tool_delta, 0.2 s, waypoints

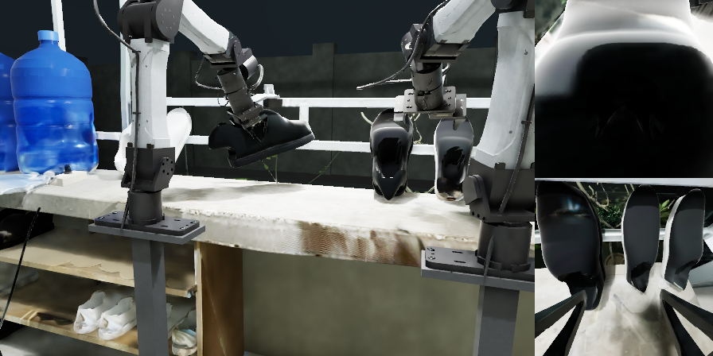R 374 52 940, 36 66 66, 90 -6 -43, 98. L -31 92 1089, 35 88 32, 43 15 -89, 69. Camera 241, 0 18 98, 100 0 0

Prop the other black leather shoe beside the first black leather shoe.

R510495497504500500501 L526565521511506460459
